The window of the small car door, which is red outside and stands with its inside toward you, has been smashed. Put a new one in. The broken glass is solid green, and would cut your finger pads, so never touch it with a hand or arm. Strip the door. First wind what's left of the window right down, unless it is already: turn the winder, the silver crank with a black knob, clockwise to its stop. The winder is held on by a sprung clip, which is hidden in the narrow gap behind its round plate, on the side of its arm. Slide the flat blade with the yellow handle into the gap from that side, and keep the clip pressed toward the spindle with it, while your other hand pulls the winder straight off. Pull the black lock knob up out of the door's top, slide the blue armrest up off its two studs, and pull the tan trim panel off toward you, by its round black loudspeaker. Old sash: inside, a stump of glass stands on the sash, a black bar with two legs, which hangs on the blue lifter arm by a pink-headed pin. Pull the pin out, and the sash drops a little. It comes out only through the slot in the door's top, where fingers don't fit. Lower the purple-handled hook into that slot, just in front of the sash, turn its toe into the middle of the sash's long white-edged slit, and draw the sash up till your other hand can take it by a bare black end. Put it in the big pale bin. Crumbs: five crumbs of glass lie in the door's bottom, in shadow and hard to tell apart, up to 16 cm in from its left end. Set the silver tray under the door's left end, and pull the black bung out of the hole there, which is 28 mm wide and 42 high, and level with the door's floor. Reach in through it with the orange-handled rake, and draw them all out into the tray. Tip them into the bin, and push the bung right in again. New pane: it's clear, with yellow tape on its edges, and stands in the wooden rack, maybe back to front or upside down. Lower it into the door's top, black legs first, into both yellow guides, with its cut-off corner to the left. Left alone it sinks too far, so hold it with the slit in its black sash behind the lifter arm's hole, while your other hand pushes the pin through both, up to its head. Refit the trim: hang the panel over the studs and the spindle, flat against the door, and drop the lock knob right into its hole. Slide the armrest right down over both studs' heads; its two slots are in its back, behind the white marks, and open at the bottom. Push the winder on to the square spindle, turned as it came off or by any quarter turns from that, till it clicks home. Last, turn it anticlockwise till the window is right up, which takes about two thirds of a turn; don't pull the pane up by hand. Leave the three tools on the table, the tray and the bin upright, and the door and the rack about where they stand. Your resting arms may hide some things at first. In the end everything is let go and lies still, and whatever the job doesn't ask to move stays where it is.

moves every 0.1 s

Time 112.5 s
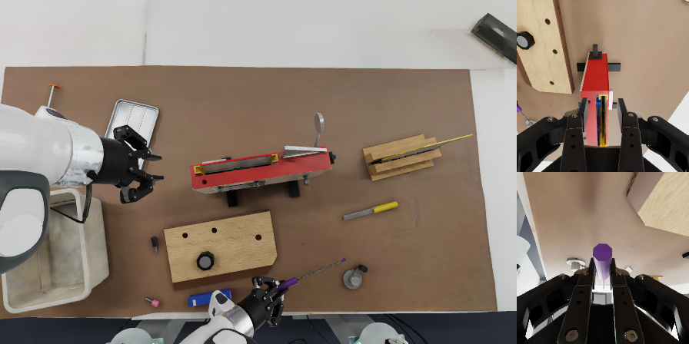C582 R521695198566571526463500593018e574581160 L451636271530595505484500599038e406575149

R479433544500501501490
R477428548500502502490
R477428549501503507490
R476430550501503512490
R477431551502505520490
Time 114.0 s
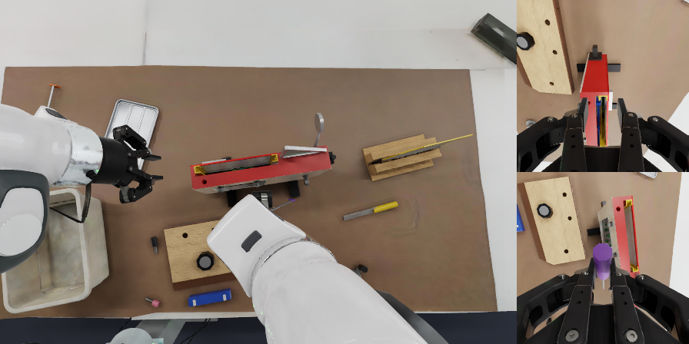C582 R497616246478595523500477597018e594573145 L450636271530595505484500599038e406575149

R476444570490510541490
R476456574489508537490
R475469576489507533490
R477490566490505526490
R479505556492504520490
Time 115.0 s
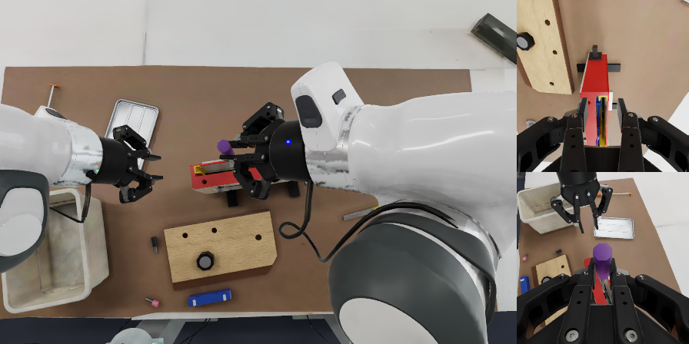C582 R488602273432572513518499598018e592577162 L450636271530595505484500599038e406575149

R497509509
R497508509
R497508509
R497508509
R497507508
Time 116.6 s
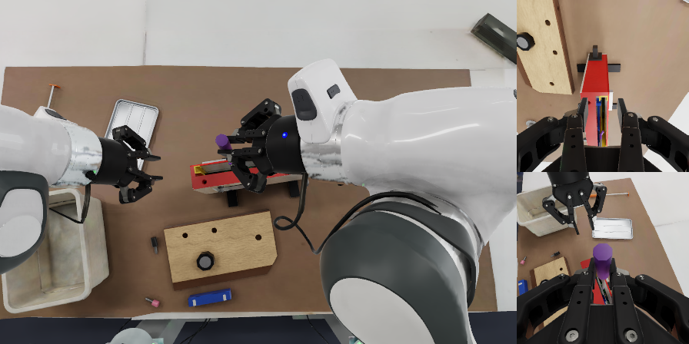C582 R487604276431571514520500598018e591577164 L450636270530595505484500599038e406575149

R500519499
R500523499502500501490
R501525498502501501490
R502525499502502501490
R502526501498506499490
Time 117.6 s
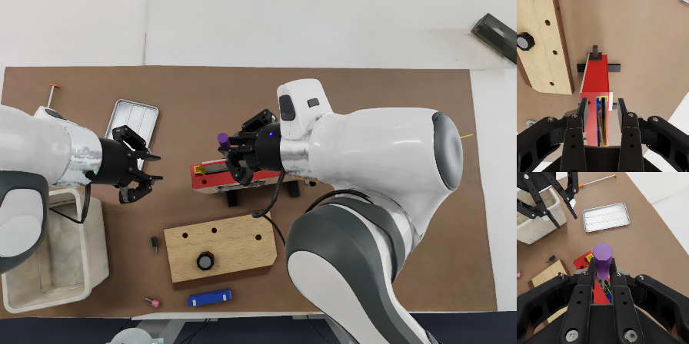C582 R485621280436575519541512590018e590578166 L450636270530595505484500599038e406575149

R502524506496530493490
R503521500499533493490
R505518494502535492490
R507516490503536493490
R511514488503536493490
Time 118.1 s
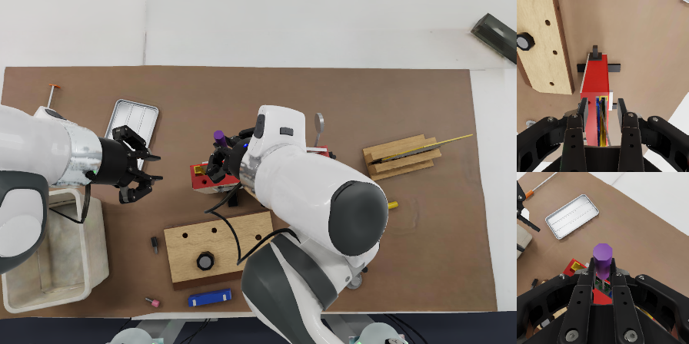C582 R483629283457580541577510563018e587579165 L450636270530595505484500599038e406575149

R514512488503535493490
R515510489503531493490
R515511490503527493490
R515512493502521494490
R513512496502516495490
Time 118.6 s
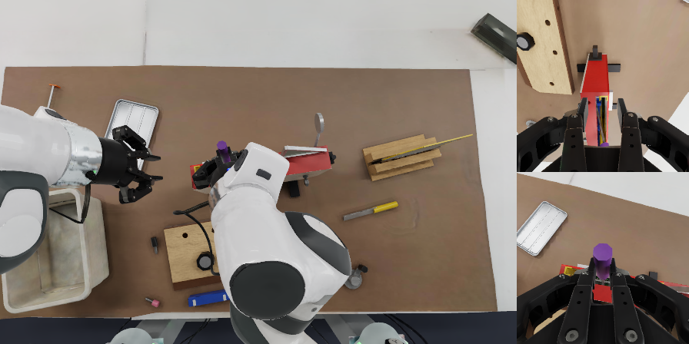C582 R484634279480582554595503530018e585579163 L450636270530595505484500599038e406575149

R511513500502512496490
R509515501502511496490
R507516502502510496490
R506516501501510495490
R505510501501507496490
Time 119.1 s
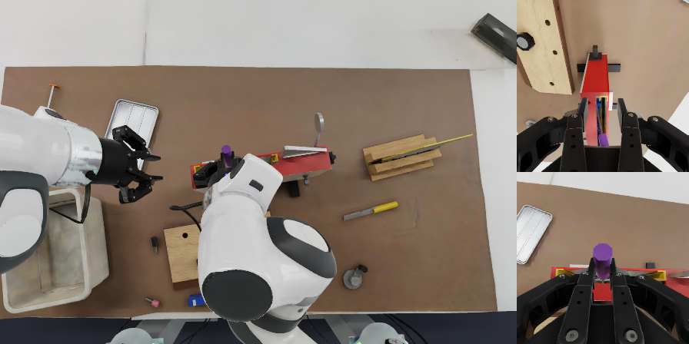C582 R485640278489582556599501517018e583580164 L450636270530595505484500599038e406575149

R505504502502504497490
R505499503502501497490
R507497503502501497490
R507497503502500497490
R506497502502500497490
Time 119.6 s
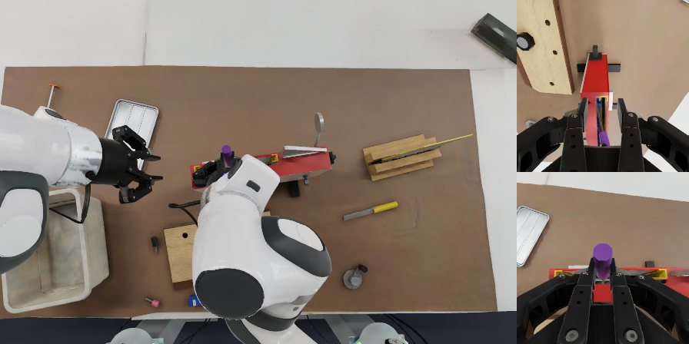C582 R485641279491582557599501515018e582580165 L450636270530595505484500599038e406575149

R505498501502500497490
R504499500
R502499499
R501499498
R501499498
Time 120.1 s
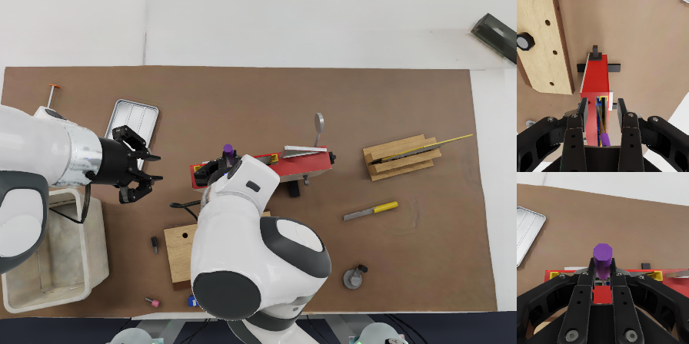C582 R486641280493581558599498515018e582580165 L450636270530595505484500599038e406575149

hold
hold
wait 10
R501501498501500501490
R501501497503500502490
R501500496504500503490
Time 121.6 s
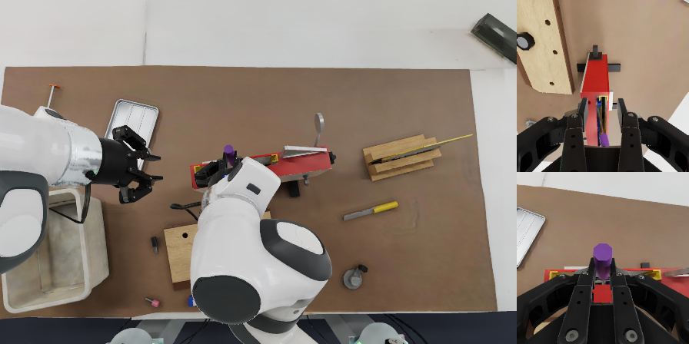C582 R487641279493581559599498514018e582580164 L450636270530595505484500599038e406575149

R500500495505499504490
R500499496504499503490
R500499498502499502490
hold
R499499502
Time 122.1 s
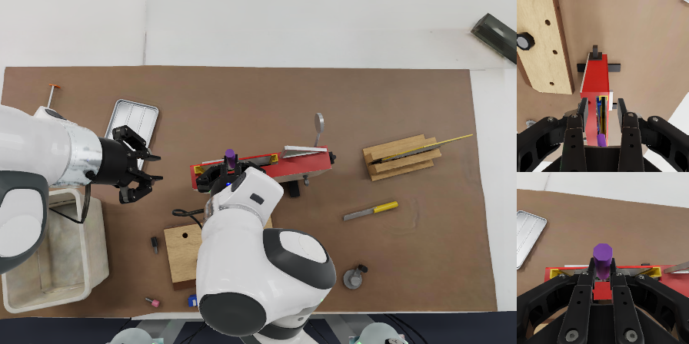C582 R487640277492579561599499514018e584579162 L450636270530595505484500599038e406575149

R498500502
R499500502
R500500502502499501490
R501500501504499501490
R502500500506500501490
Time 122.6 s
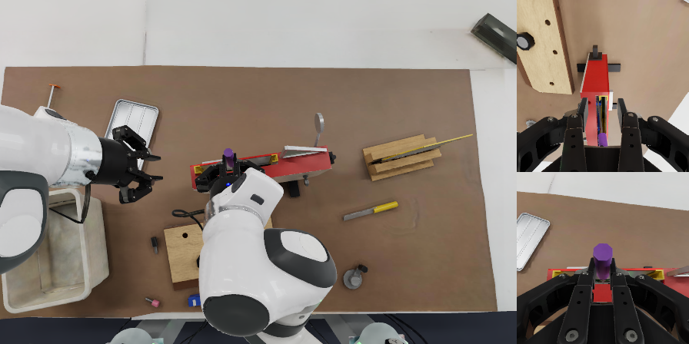C582 R486640278490577563599500515018e584578162 L450636270530595505484500599038e406575149

R502500498506500501490
R502499496506500501490
R502498497506500501490
R502498498504500501490
R501498499
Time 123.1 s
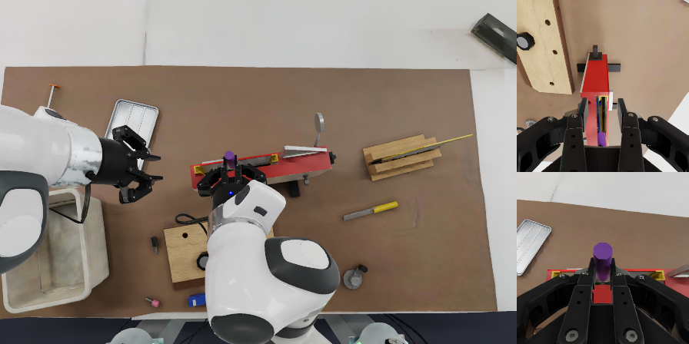C582 R487641277489572568599501515018e585578160 L450636270530595505484500599038e406575149

R501498500
R500498500
R500498500
R500498500
R500498500
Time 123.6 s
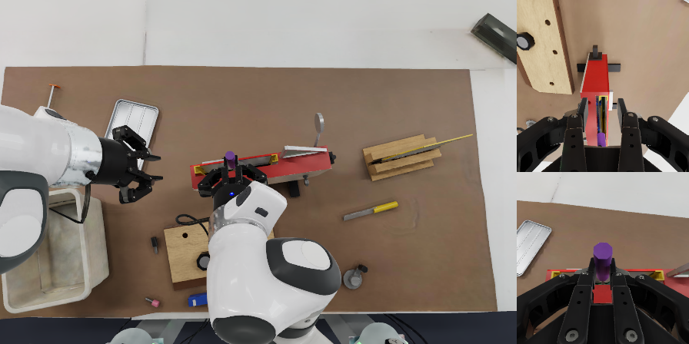C582 R487641277489572569599501515018e586577160 L450636270530595505484500599038e406575149

hold
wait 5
R499501502498500499490
R499501504495500498490
R499501505493500498490
R498502507490500497490
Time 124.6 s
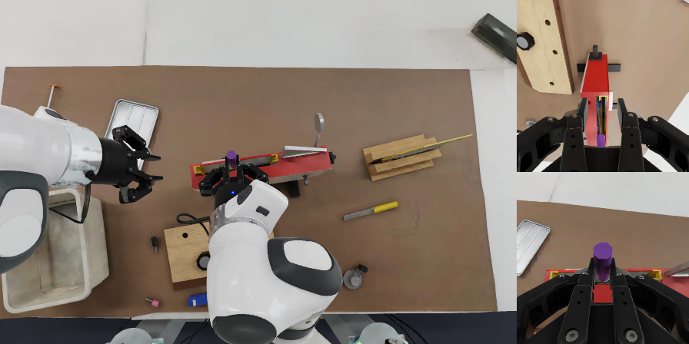C582 R488640277489573568599501514018e586577160 L450636270530595505484500599038e406575149

R496502507492499498490
R494503507494499498490
R493506507495499499490
R493507506496499499490
R492507506496498499490
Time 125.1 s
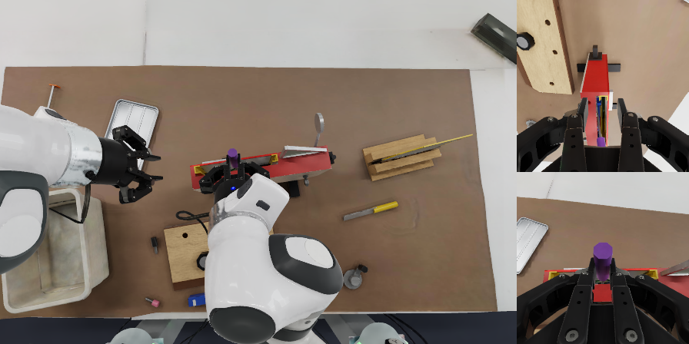C582 R488639278491575565599500514018e585578160 L450636270530595505484500599038e406575149

R493506505496498499490
R493505505497499499490
R495503504
R497501502
hold
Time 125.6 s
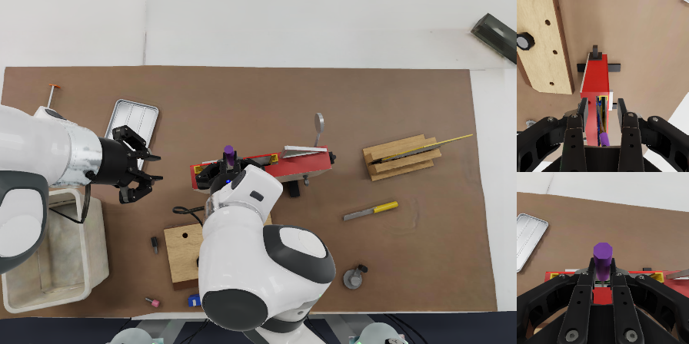C582 R487641279491577563599500515018e583579163 L450636270530595505484500599038e406575149

R500499498
R502498498
R503499499
R503499499
R503499499
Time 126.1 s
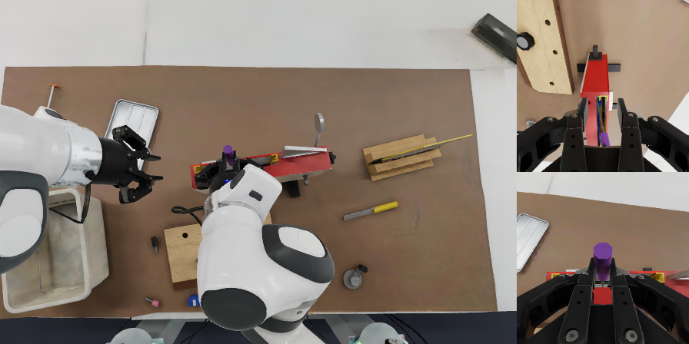C582 R486641279491577563599500515018e583579163 L450636270530595505484500599038e406575149

R502499498
R502499498
R502499498
R502499498
R502498497501500500490
R503498496502499501490
R503497495503499501490
R503497495505499501490
R502498496504499501490
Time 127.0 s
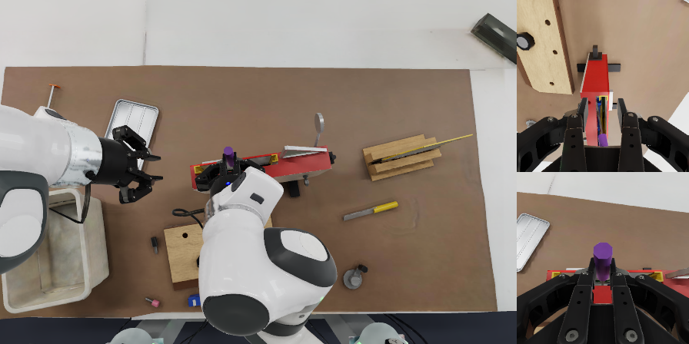C582 R486640278490577563599500515018e584579162 L450636270530595505484500599038e406575149

R502499498504500501490
R501500499503500501490
R501500500503501501490
R500500501503501501490
R500500500503501501490
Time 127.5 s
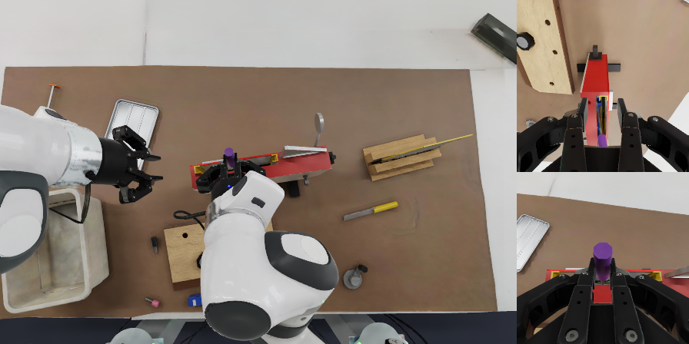C582 R487640278490576565599499516018e585578161 L450636270530595505484500599038e406575149

R501499499504500501490
R501499499505500501490
R502499498505500501490
R502499498505500501490
R502498498505500501490
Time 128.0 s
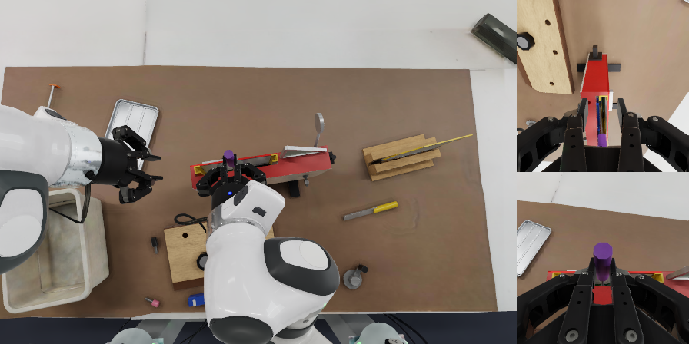C582 R486640277489571569599500516018e585578160 L450636270530595505484500599038e406575149

R502498498506501501490
R502498499504501501490
R502498500
R501498500
R501497502
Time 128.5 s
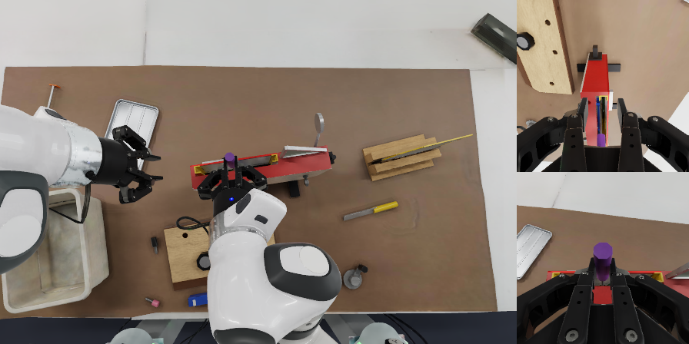C582 R487640277488568572599500516018e586577159 L450636270530595505484500599038e406575149

R501498502
R501498502
hold
hold
hold
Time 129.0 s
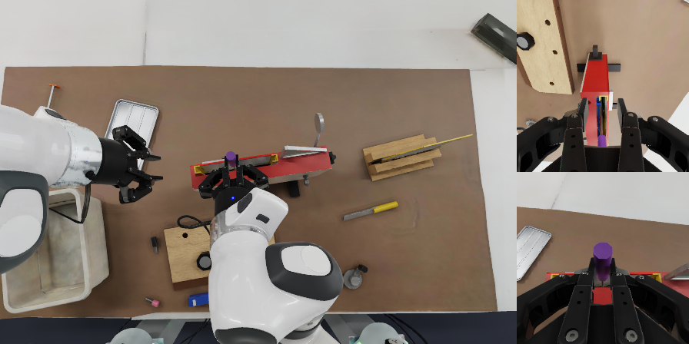C582 R487639277489568572599500515018e586577159 L450636270530595505484500599038e406575149

hold
hold
hold
hold
R500500500501500500490
R500500499502500500490
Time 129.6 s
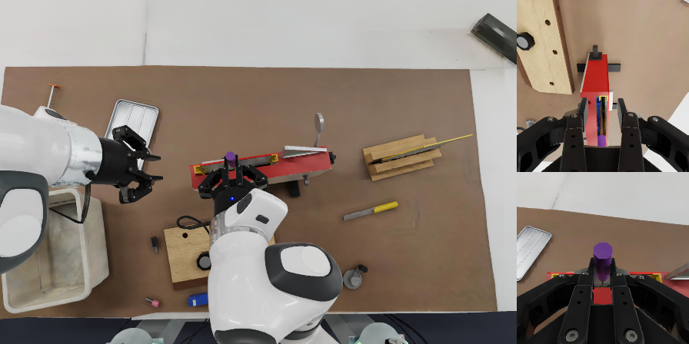C582 R487639277489568573599500515018e586577159 L450636270530595505484500599038e406575149

R500501499503500500490
R500501498504500500490
R500499498504500500490
R501497498503499500490
R501494498503499500490
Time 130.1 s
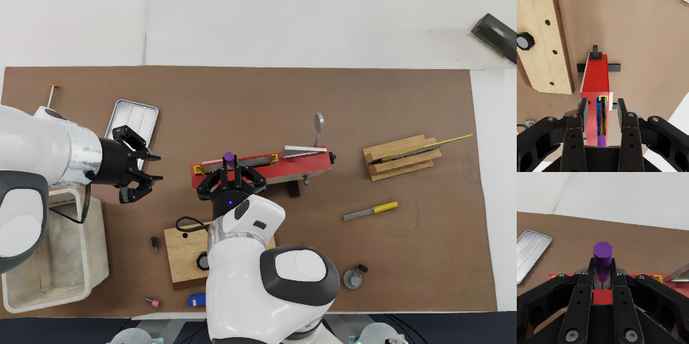C582 R487639277489564576599499515018e586577158 L450636270530595505484500599038e406575149

R502492498503499501490
R503490498503500501490
R503488499
R503485499
R502482499502500500490
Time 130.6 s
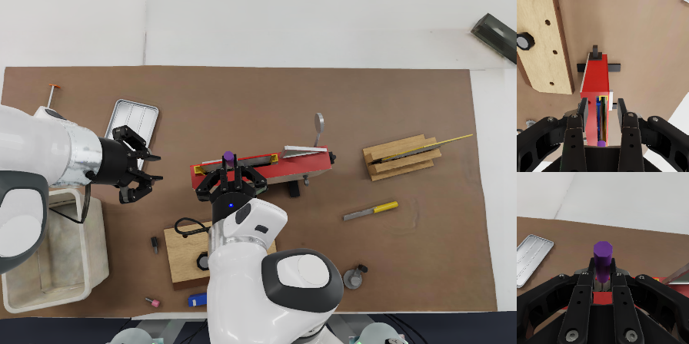C582 R487635277488562578599500515018e587576157 L450636270530595505484500599038e406575149

R502480499
R502479500
R501479500501500499490
R501479500
R501480500
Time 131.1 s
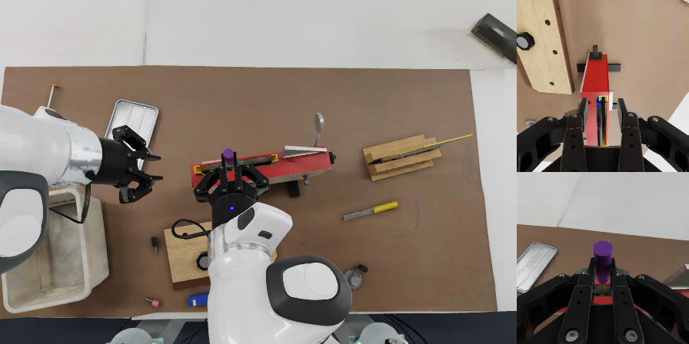C582 R487628277487559579599501515018e589576155 L450636270530595505484500599038e406575149

R501480500500500498490
R501480500
R501480500
R501480499
R500480499499500498490
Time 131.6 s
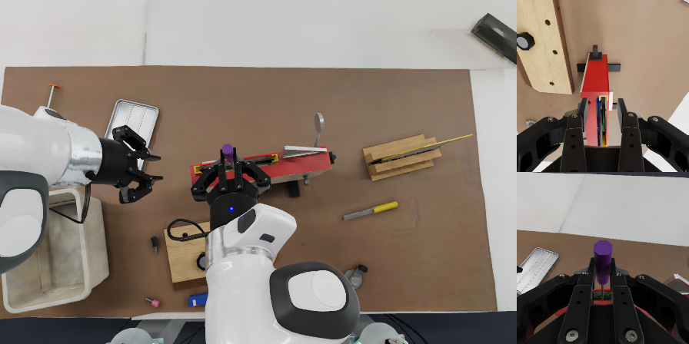C582 R487620277487558581599501515018e589575154 L450636270530595505484500599038e407575149

R500481499 L509503501
R500482498 L517506503
R500482498 L526509504
R500481498499499498490 L532511506
R499481498 L532511507
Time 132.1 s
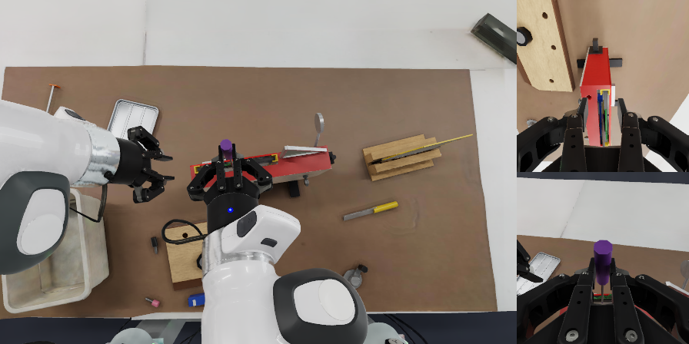C582 R487613277487556582599501515018e590575153 L457638271531595505487500599038e407575151

R500482498 L531510507
R500482498 L521507506
R499482498498500498490 L511504505
R499484498499500498490 L504501504500497502500
R498487498 L500500503500497502500
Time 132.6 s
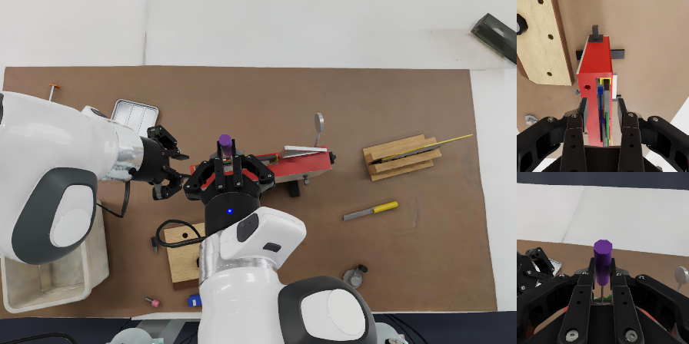C582 R488606277487555583599501515018e590575152 L463641272532595504487500599038e408576154

R498489497500499498490 L500500502500497502500
R499491498 L500501502500498502500
R499491498501499498490 L499501502
R499491498 L499501502
R499493498 L498501501
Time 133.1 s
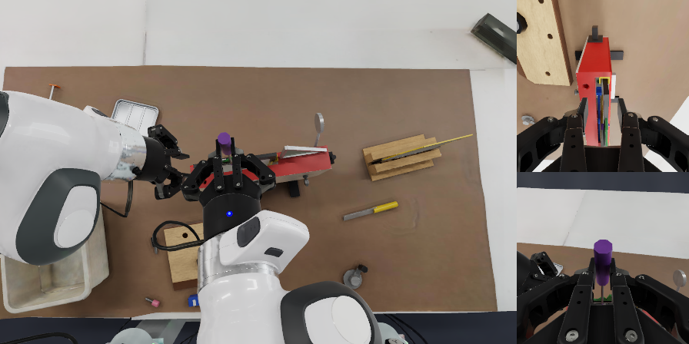C582 R488603277486553583599502515018e591575152 L464640272531595504485500599038e408576154

R499495499
R499497499
R499499499500499497490
R499499499500499497490
R499499499500499497490
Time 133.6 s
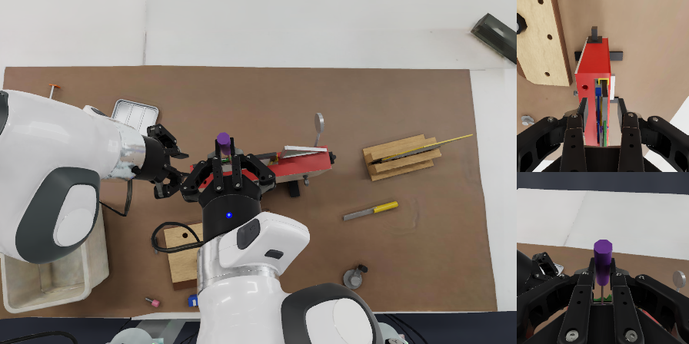C582 R487602277486553584599501515018e591575152 L463641273531595504485500599038e408576155

hold
hold
hold
R501501502
R501501502
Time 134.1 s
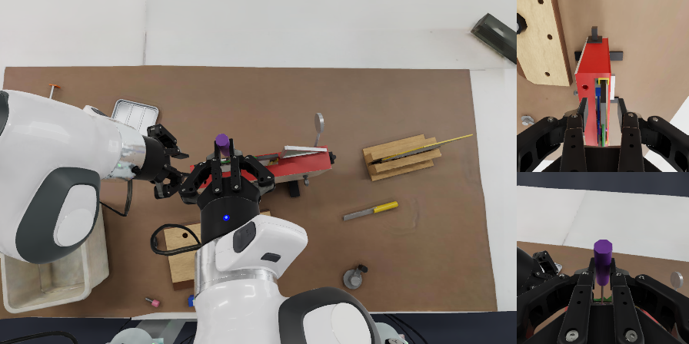C582 R487602276487553584599499516018e591575151 L463641273531595504485500599038e408576155

R500501502
hold
hold
L506504501499500501500
L511508503499500503500
L514512504498500503500
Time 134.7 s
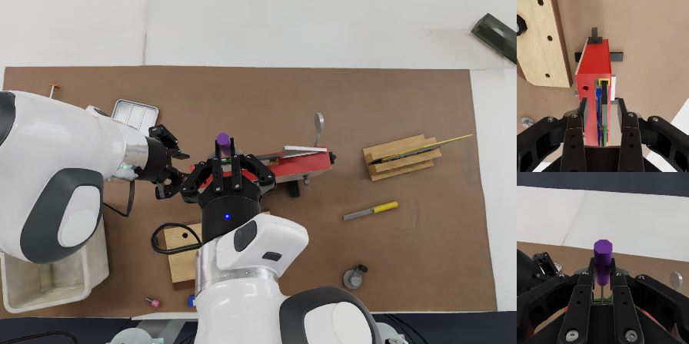C582 R488602277487553584599499516018e591575152 L464642272529596504485500599038e408576155

L517514505498499503500
L515514506
L512514506
L508514505
L506513504
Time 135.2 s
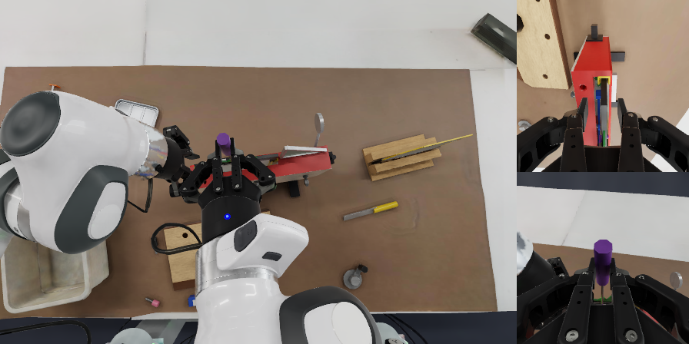C582 R488602277487553584599499516018e591575152 L468646274527596503486501599038e408577159

L506514502
L506515501
L505512500
L503509499
L502506499
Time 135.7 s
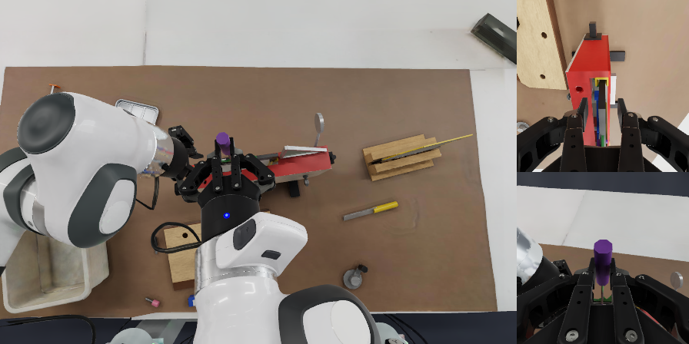C582 R487602277487553584599499516018e590575152 L469650274527596503486501599038e409577160

L501504499
L501504499499498500462
L501504499499498500462
L501504499500499500463
L500503499500499500479
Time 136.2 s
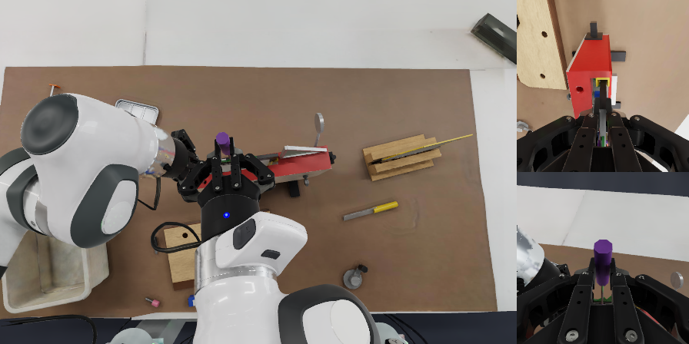C582 R487602277487553584599499516018e590575152 L470650274527596502485502599009e409577160

L500502499500500500491
L500501499500500500491
L500501499500500500491
hold
hold
